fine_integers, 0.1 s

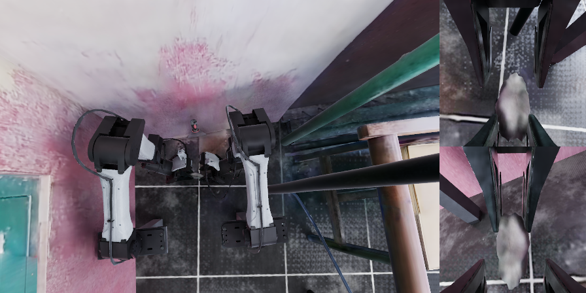R 202 -31 178, -20 85 -48, 90 -3 -43, 45. L 205 19 181, -29 -77 -56, -90 3 43, 23. Camera 160 -66 1132, 16 -5 -99, -8 -100 3
20225,-3141,17828,-16918,-12701,-5064,4477,20498,1872,18072,16854,-14035,3803,2343

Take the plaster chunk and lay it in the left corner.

20940,-5762,19161,-16998,-12754,-5195,4494,21834,4508,19434,17489,-13745,3902,2158
